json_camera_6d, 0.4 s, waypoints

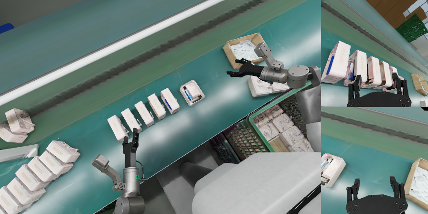R 366 -202 750, -61 -36 71, 63 -76 16, 72. L -126 117 624, -13 -79 61, 60 -55 -58, 72. Camera 815, 0 -30 -95
{"right": {"position": [0.366, -0.202, 0.750], "rotation": [-0.480, -0.548, -0.685, 0.633, -0.757, 0.162], "gripper": 0.072}, "left": {"position": [-0.126, 0.117, 0.624], "rotation": [-0.791, -0.289, -0.540, 0.599, -0.547, -0.585], "gripper": 0.072}}

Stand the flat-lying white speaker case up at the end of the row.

{"right": {"position": [0.262, -0.151, 0.801], "rotation": [-0.335, -0.534, -0.777, 0.764, -0.636, 0.107], "gripper": 0.072}, "left": {"position": [-0.126, 0.117, 0.625], "rotation": [-0.790, -0.289, -0.540, 0.600, -0.547, -0.585], "gripper": 0.072}}
